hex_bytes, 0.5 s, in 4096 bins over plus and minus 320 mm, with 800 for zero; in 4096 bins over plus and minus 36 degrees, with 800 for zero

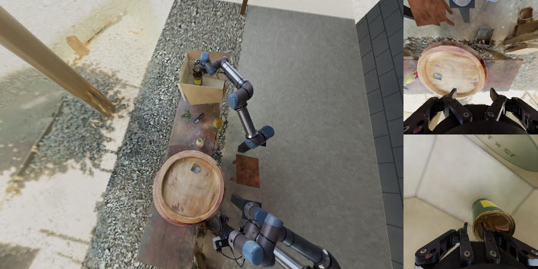R 5 1249 1072, -7 97 25, -96 0 -28, 35. L 81 967 -287, -48 87 10, -21 0 -98, 87. Camera 1384, 0 96 29, 100 0 0

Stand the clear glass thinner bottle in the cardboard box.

9BE8CF56180A8057E79B7800800800800800800019
